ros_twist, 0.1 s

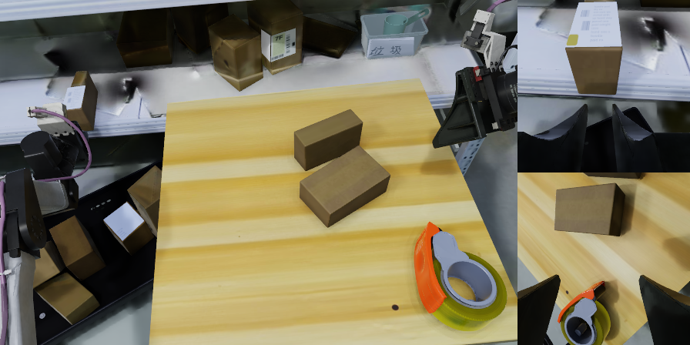R 462 -258 263, 24 71 -66, 58 -65 -49, 87. L 664 520 33, 98 16 -13, 16 -99 0, 27. Camera -2 -3 794, 59 8 -81, 5 -100 -6

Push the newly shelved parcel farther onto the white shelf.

right_twist: {linear: {x: 0.000, y: 0.000, z: 0.000}, angular: {x: 0.00, y: 0.00, z: 0.00}}
right_gripper: {position: 0.087}
left_twist: {linear: {x: 0.057, y: 0.021, z: -0.021}, angular: {x: 0.00, y: 0.05, z: 0.06}}
left_gripper: {position: 0.021}
